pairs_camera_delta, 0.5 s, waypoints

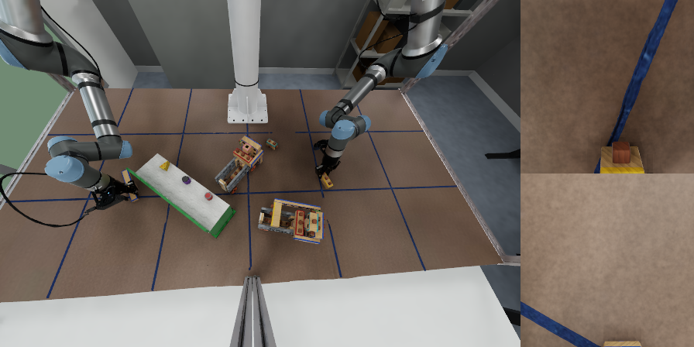R -632 110 776, -5 42 91, -83 48 -27, 46. L 349 9 876, 5 62 78, 92 -33 20, 46. Camera 809, 5 -42 -91

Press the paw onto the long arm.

R: position x=-1 y=+7 z=+12 rotation rx=-0.1 ry=+0.0 rz=-0.1 grip=-1 | L: position x=+0 y=+2 z=+2 rotation rx=-0.2 ry=+0.1 rz=+0.0 grip=+1
